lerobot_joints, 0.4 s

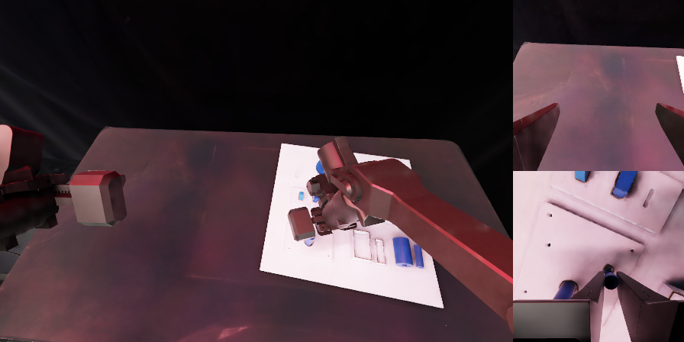R joints 14 110 80 -52 0 0, 371 -156 48, 13 3 -99, 24 -97 0, 9. L joints -1 69 73 -45 0 0, 348 246 273, 75 -2 -66, -1 -100 1, 86. Camera 185 -16 545, 56 4 -83, 3 -100 -3
{"right_j1.pos": 14.4, "right_j2.pos": 110.2, "right_j3.pos": 79.9, "right_j4.pos": -52.3, "right_j5.pos": -0.2, "right_j6.pos": 0.1, "right_grip.pos": 10, "left_j1.pos": -0.5, "left_j2.pos": 69.2, "left_j3.pos": 72.8, "left_j4.pos": -44.8, "left_j5.pos": 0.4, "left_j6.pos": -0.4, "left_grip.pos": 100}

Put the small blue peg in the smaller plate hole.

{"right_j1.pos": 14.5, "right_j2.pos": 111.8, "right_j3.pos": 80.3, "right_j4.pos": -52.4, "right_j5.pos": 0.0, "right_j6.pos": 0.2, "right_grip.pos": 2, "left_j1.pos": -0.5, "left_j2.pos": 69.2, "left_j3.pos": 72.8, "left_j4.pos": -44.8, "left_j5.pos": 0.4, "left_j6.pos": -0.4, "left_grip.pos": 100}
